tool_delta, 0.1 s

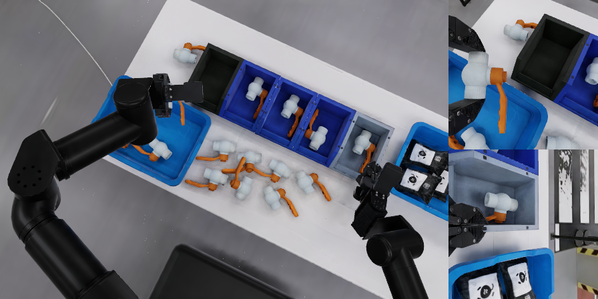R 437 1345 209, 31 71 64, 90 0 -43, 3. L -162 1271 401, 7 96 28, 5 28 -96, 73. Camera 1410, 0 98 19, 100 0 0

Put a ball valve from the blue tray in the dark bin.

R500500500500500500497 L522483502504503507460
